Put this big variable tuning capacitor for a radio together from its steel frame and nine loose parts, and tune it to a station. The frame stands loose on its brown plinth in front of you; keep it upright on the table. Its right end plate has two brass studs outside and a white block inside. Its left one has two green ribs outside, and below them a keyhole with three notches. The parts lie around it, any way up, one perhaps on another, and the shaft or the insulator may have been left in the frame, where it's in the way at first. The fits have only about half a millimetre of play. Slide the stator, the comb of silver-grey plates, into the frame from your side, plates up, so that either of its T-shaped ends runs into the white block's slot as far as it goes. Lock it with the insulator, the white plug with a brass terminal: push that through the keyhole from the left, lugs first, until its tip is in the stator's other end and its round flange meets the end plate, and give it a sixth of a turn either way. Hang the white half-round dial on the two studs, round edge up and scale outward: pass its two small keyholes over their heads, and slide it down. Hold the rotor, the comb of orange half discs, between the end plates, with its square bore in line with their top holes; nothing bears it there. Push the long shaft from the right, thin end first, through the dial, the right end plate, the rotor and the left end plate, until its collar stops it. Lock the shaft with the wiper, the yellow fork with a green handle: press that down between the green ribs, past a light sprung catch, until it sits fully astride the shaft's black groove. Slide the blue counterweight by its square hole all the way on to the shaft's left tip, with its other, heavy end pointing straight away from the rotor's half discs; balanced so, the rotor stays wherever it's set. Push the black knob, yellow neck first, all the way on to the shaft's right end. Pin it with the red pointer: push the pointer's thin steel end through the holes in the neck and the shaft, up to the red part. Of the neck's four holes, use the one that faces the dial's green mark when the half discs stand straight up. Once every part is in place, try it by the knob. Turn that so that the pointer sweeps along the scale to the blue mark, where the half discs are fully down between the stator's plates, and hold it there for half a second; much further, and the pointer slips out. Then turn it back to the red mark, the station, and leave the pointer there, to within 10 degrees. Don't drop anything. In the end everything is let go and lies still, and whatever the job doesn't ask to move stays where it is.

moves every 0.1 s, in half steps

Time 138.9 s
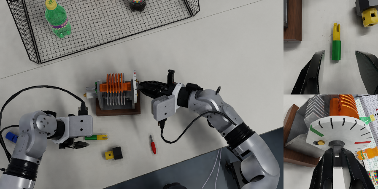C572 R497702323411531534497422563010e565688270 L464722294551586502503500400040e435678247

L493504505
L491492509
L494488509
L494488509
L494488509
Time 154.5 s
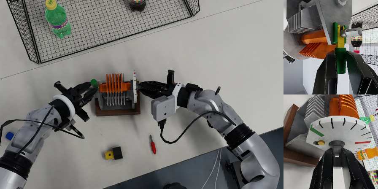C572 R497702323411531534497422563010e565688270 L471696321557549566424499565014e433660248

L498530489489500502490
L496532489489498502490
L498530489489500504490
L499516496494500501490
L500502500498500500490
L500502500500500500514
L500506498498500500514
L500506498498500502511
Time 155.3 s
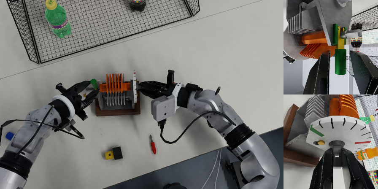C572 R497702323411531534497422563010e565688270 L471696321557549566424500565026e433660248

hold
hold
hold
hold
L487490490500498500500
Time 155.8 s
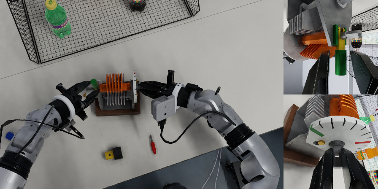C572 R497702323411531534497422563010e565688270 L471696321556550566424500565027e433660248

L475480478
L457472493501480496500
L445466514501464492500
L424468532498446489500
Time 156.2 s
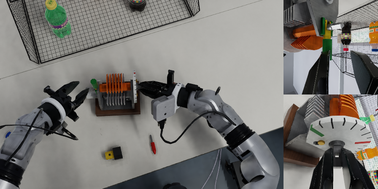C572 R497702323411531534497422563010e565688270 L463692321548549573416502554027e432658244

L403470537496434487500
L380484532490422486506
L367494523488416484506
L362508504482414483507
